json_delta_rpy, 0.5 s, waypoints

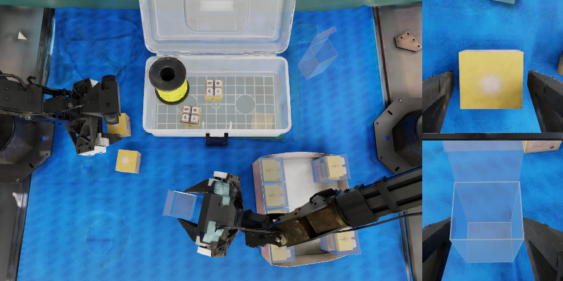R -148 54 70, 16 81 -57, 98 -20 0, 51. L 33 229 33, 6 -38 -92, -99 -15 0, 56. Camera -138 10 678, 20 0 -98, 1 -100 0

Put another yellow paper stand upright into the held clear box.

{"right": {"position": {"x": 0.8, "y": 2.4, "z": 23.9}, "rotation": {"roll": -0.4, "pitch": 1.3, "yaw": -0.1}, "grip": 0.67}, "left": {"position": {"x": -1.3, "y": 2.1, "z": -2.8}, "rotation": {"roll": 0.1, "pitch": 0.0, "yaw": 0.0}, "grip": 0.51}}
